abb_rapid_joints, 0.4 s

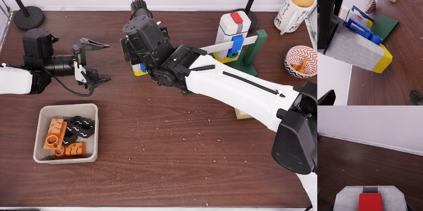R joints 51 135 118 -18 29 18, 463 46 183, 83 25 -50, 30 -95 1, 74. L joints -13 121 63 29 57 81, 434 154 102, 27 -93 -26, -61 5 -79, 93. Camera 3 0 723, 43 0 -90, 0 -100 0
T_ROB_R: MoveAbsJ [50.9,134.6,117.9,-17.6,29.1,17.7], vmax, fine, tool0;
T_ROB_R: g_MoveTo 74.1;
T_ROB_L: MoveAbsJ [-13.1,120.8,62.8,28.9,57.4,80.6], vmax, fine, tool0;
T_ROB_L: g_MoveTo 93.2;

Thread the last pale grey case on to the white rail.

T_ROB_R: MoveAbsJ [49.2,127.6,104.6,-8.4,27.1,15.7], vmax, fine, tool0;
T_ROB_R: g_MoveTo 33.0;
T_ROB_L: g_MoveTo 93.6;
